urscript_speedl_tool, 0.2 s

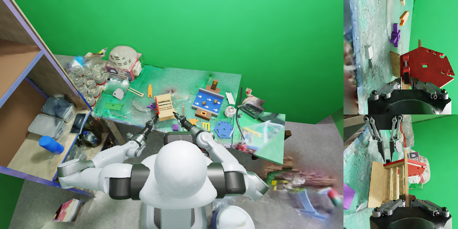R 21 1120 622, -62 22 76, -6 -97 24, 6. L -95 1179 621, 48 17 86, -6 -97 23, 20. Camera 1247, 1 88 48, 100 -1 0

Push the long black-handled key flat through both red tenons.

speedl(in_tool([-0.001, -0.002, 0.000, 0.00, 0.00, 0.00]), a=5) # right
rq_move(255) # right
speedl(in_tool([-0.001, -0.004, 0.000, 0.02, -0.04, -0.04]), a=5) # left
rq_move(180) # left
